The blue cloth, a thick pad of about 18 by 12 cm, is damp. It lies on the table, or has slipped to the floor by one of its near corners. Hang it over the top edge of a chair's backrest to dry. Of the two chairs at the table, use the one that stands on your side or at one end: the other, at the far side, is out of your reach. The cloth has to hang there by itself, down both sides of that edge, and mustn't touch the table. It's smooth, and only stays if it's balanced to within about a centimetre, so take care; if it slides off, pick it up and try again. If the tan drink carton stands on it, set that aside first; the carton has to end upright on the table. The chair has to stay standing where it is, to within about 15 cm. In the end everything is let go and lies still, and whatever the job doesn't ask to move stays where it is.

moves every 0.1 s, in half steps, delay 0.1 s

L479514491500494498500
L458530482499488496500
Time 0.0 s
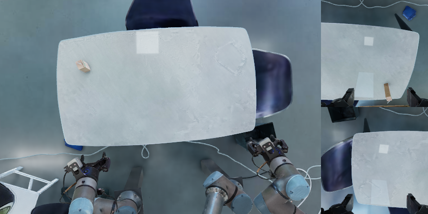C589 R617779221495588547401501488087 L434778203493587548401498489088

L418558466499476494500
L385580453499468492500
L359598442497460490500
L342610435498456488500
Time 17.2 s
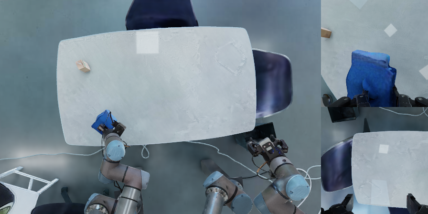C589 R617779221495588547401501488087 L441839227470592524571538441040

L727510607502506500490
L727510607502506500490
L727510607502506500490
L728514603500506500490
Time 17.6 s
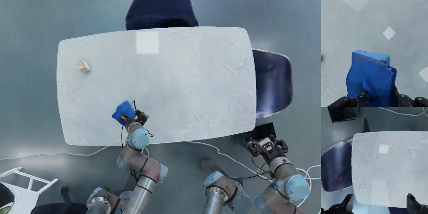C589 R617779221495588547401501488087 L468840240471592525570539440040

L726516599500506500490
L715532577
L704544557
L677566517
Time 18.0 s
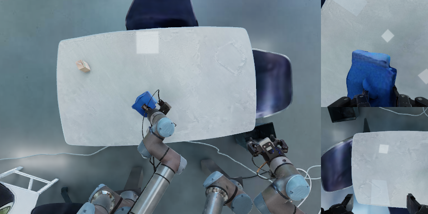C589 R617779221495588547401501488087 L494842252471592526568539438040

L656584486
L632598454
L616608436
L602608423
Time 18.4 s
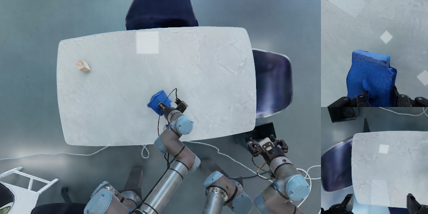C589 R617779221495588547401501488087 L516853251471592526568539438040

L592602418
L586592419
L582582421
L580574420
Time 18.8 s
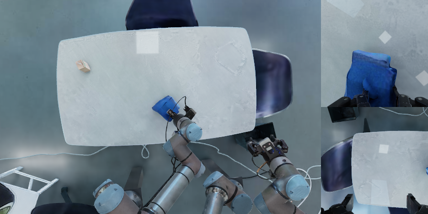C589 R617779221495588547401501488087 L526863243471592526568539438040

L578568422
L575562426
L571558429
L552542447
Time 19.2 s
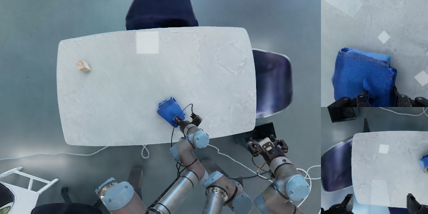C589 R617779221495588547401501488087 L535872234471592526568539438040

L535528465
L519516478
L510508489
L505504495
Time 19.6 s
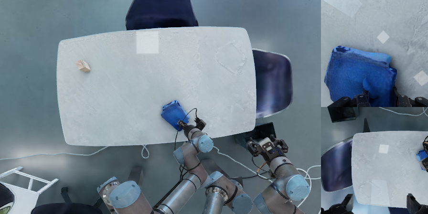C589 R617779221495588547401501488087 L540876229471592526568539438040

L503502496
hold
hold
hold
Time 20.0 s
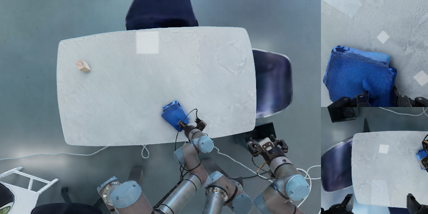C589 R617779221495588547401501488087 L540876228471592526568539438040

hold
hold
hold
hold
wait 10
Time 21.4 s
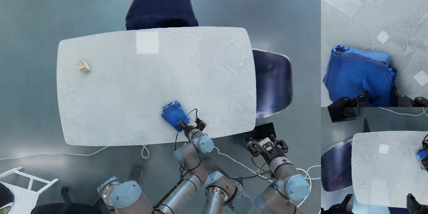C589 R617779221495588547401501488087 L540876228471592526568539438040

hold
hold
L500500500500502500535
L500500500500502500535
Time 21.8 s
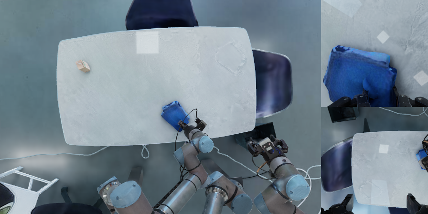C589 R617779221495588547401501488087 L540876228471592526568539438040

L500500500500502500535
L500500500500502500535
L500500500500500500528
L500500500500500500514
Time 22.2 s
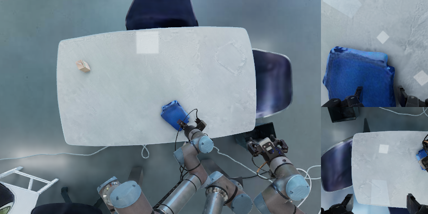C589 R617779221495588547401501488087 L540876228472592526567539437075

hold
hold
hold
hold
